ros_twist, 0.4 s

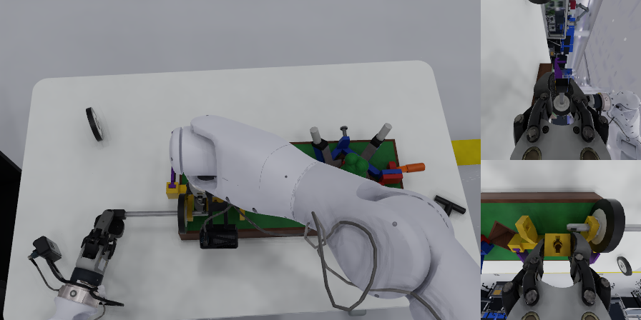R 446 101 114, -1 0 -100, 4 100 0, 39. L 428 314 97, 95 -30 0, 0 1 100, 22. Camera 139 72 1019, 39 -2 -92, -6 -100 0

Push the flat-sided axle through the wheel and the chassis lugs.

right_twist: {linear: {x: 0.000, y: 0.000, z: 0.000}, angular: {x: 0.00, y: 0.00, z: 0.00}}
right_gripper: {position: 0.000}
left_twist: {linear: {x: 0.000, y: -0.027, z: 0.000}, angular: {x: 0.00, y: 0.00, z: 0.00}}
left_gripper: {position: 0.000}
